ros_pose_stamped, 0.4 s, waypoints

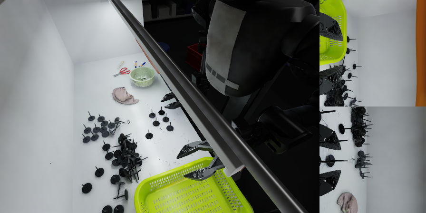R 249 -154 78, 99 -7 -12, -7 -100 0, 44. L 382 228 207, 95 -16 -27, -17 -99 -1, 56. Camera 531 371 700, -29 -61 -74, -90 43 0
right_pose: {position: {x: 0.2489, y: -0.1538, z: 0.0780}, orientation: {x: 0.748, y: -0.026, z: 0.663, w: 0.025}}
right_gripper: {position: 0.0438}
left_pose: {position: {x: 0.3824, y: 0.2282, z: 0.2072}, orientation: {x: 0.794, y: -0.068, z: 0.603, w: 0.047}}
left_gripper: {position: 0.0560}

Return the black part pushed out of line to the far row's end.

right_pose: {position: {x: 0.2378, y: -0.1544, z: 0.1187}, orientation: {x: 0.749, y: -0.026, z: 0.662, w: 0.027}}
right_gripper: {position: 0.0446}
left_pose: {position: {x: 0.3823, y: 0.2281, z: 0.2072}, orientation: {x: 0.794, y: -0.068, z: 0.603, w: 0.048}}
left_gripper: {position: 0.0558}
